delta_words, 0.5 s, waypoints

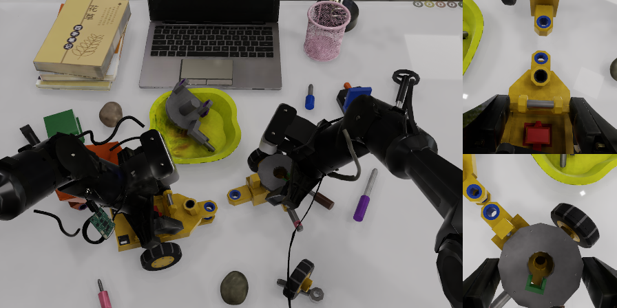R 87 653 401, -43 88 19, 42 1 91, 74. L -100 647 342, 51 84 18, 33 0 -94, 54. Camera 726, 0 83 56, 100 0 0

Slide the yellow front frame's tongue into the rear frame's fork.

R close 41 L left 5 up 4 near 3 tipaway 3 tipright 7 close 7
